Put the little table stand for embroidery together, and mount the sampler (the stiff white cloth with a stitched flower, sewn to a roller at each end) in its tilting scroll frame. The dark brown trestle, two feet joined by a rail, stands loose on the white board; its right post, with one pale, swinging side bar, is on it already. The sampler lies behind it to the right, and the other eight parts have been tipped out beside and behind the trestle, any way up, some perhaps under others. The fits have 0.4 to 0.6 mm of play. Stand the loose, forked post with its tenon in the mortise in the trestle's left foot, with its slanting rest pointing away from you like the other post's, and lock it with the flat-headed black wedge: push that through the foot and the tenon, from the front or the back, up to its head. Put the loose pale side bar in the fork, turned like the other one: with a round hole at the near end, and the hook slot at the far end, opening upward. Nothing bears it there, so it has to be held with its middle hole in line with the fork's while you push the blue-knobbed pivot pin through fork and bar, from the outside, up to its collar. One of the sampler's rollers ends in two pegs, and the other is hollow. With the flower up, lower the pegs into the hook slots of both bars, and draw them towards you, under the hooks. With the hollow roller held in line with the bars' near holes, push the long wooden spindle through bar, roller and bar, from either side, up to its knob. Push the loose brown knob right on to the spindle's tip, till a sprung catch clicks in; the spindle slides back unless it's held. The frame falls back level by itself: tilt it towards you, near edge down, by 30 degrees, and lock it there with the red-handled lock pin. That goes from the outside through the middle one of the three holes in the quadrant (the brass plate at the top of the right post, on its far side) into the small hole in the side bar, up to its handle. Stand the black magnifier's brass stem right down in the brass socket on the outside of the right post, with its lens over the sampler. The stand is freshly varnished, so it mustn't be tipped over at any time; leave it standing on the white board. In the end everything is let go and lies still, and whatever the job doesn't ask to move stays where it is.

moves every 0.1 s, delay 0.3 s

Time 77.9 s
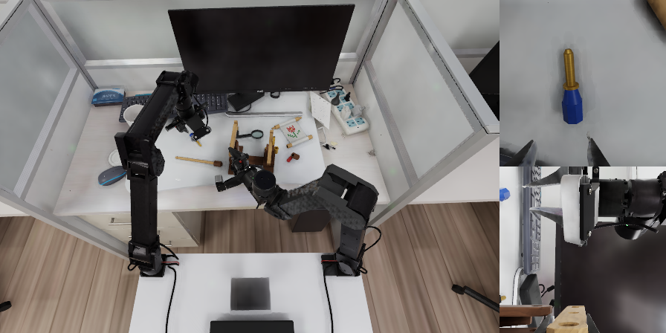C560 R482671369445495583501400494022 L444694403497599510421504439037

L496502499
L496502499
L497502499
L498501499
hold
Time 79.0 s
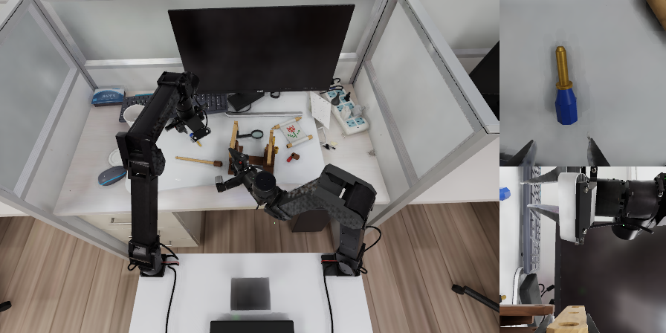C560 R482672369445494583501400494022 L443696403495599509421502439037

L500510503
L500509503
L499508503
L499507503
L500507502502501500500
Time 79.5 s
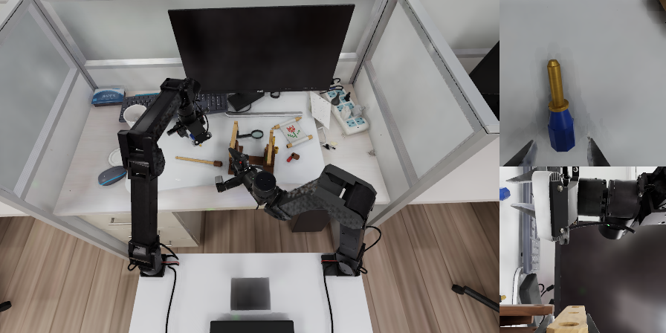C560 R482671369445494583501400494022 L443702403495600508421501439037

L500508502
L500505502
L500499503
L500498502
L500497502
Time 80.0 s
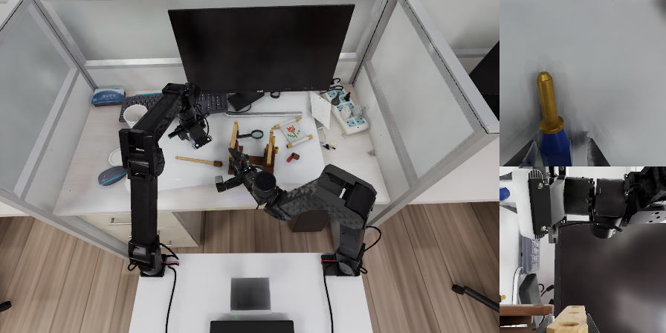C560 R482671369445494583501400493022 L443707403495599509420501440037

L500497501
L500497501501499500471
L500497501501499500471
L500497501501500500483
L500497501501500500490
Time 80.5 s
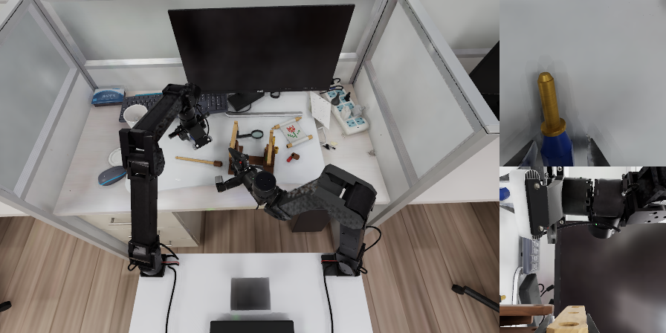C560 R482671369445494583501400493022 L443707403495599509420501440031

L500498501501500500490
L500499501500500500490
hold
hold
L500502498
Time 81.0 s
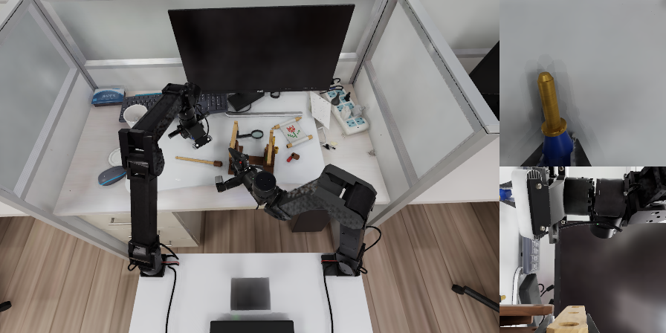C560 R482671369445494583501400493022 L442706404495599510420502440018

L500502499
L500502499
L500502499
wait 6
L500491500
L500482500
L500477494501496500490
L499478486500492500490
L500484476500486500490
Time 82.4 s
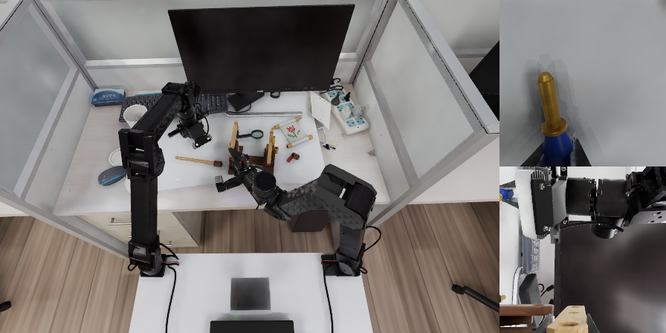C560 R482671369445494583501400493022 L442705404494599510420502440018

L501490470501482499490
L502497467501478499490
L502499469502477499490
L502499469502476499490
L502499468502476499490
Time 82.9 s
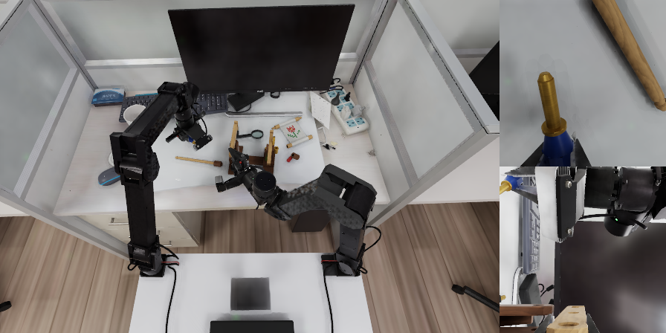C560 R482671369445494583501400493022 L442699394493600506432500427018

L502499468503476499490
L502499468502477500490
L502500470502478500490
L501500473502480499490
L501500481502484499490
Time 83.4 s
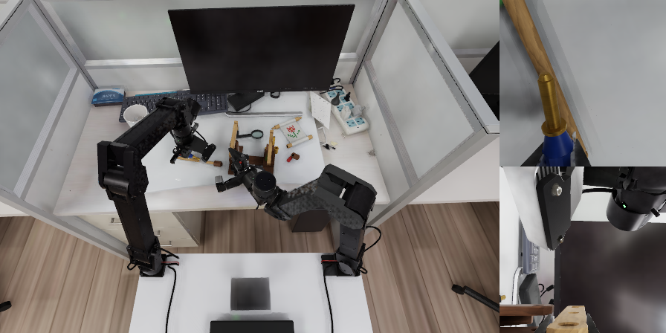C560 R482671369445494583501400493022 L442700377491599503461499408018

L501503487502488499490
L502506490502491500490
L502506492502492500490
L502504495502494499490
L501503498502496499490
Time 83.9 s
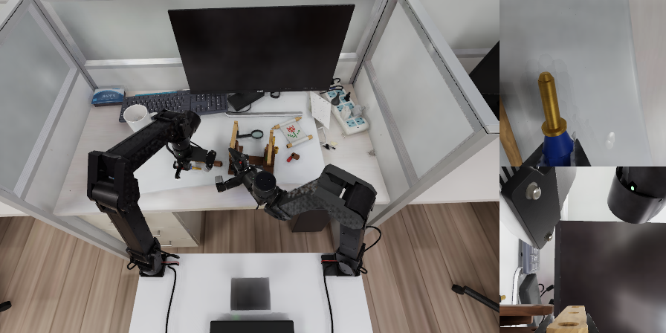C560 R482671369445494583501400493022 L442702367489599501484499401018

L501504500
L501505501
L502506501
L502506501
L501503501
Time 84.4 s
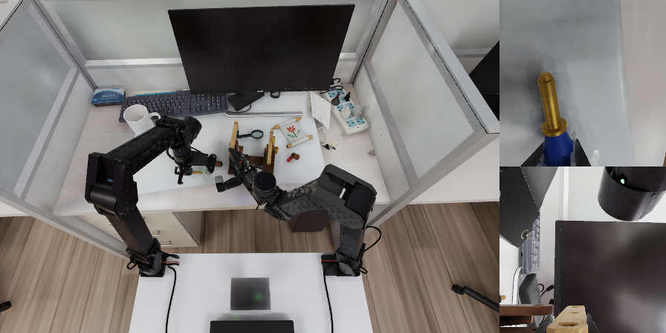C560 R482671369445494583501400493022 L442705363489599501492500400018

hold
hold
hold
hold
L501500501500499500517
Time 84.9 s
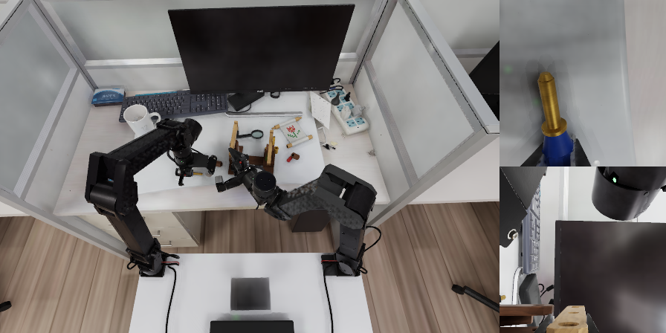C560 R482671369445494583501400493022 L442707363489599502492501400018

L501500501500499500517
L501500500500500500513
L501499500
hold
hold
hold
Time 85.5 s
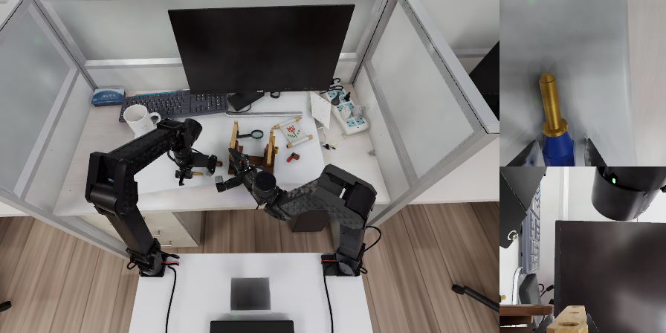C560 R482671369445494583501400493022 L442707363489599502492501400033

L500491500
L501481499
L501477499500500495500
L500477498500500491500
L498486498499500485507
L497493498499500482507
L497497498499501479500
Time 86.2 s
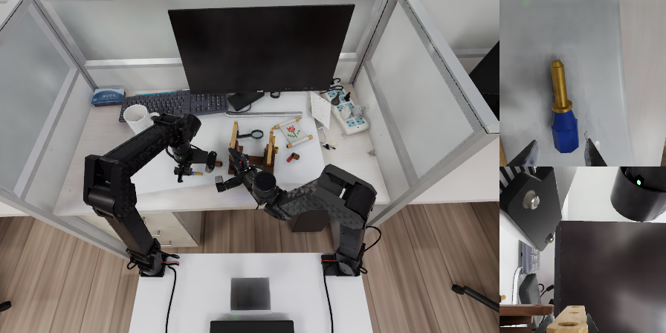C560 R482671369445494583501400493022 L443701364493600502493501400034

L499498499500501478500
L500497500501501477500
L501497501501501477500
L500497501501502477500
L500497500500502477500
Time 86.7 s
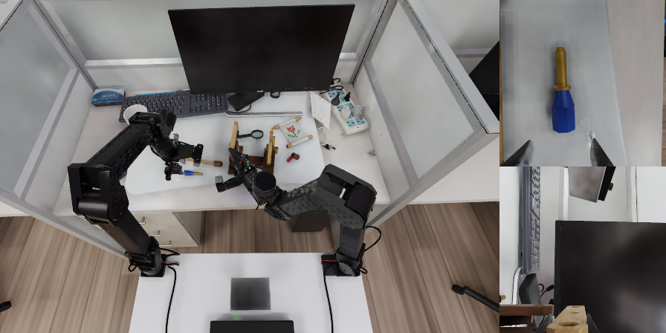C560 R482671369445494583501400493022 L440698363521598500495501400040

L500498498499501477500
L501497498500501477500
L501497498500501480500
L501497499500501482500
L502497499500501488500
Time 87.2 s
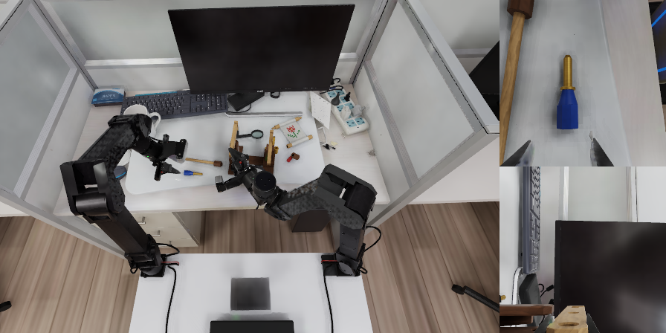C560 R482671369445494583501400493022 L439696364552585499496502400040

L503497500501501494500
L503497500501500497500
L503498500
L503498500
L503498500
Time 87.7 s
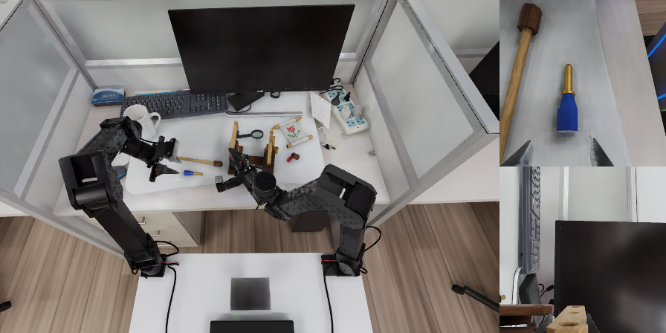C560 R482671369445494583501400493022 L438696364566575499496502400040

L502498500
hold
hold
hold
hold
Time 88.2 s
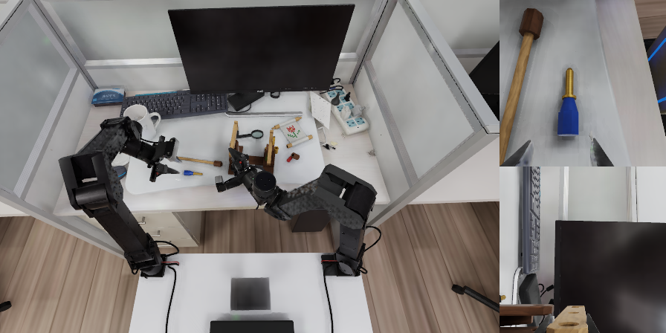C560 R482671369445494583501400493022 L439695364567574499496502400040

L505508500
L508514500501501500500
L507513501
L505511502
L505512502500500499500
L505512501
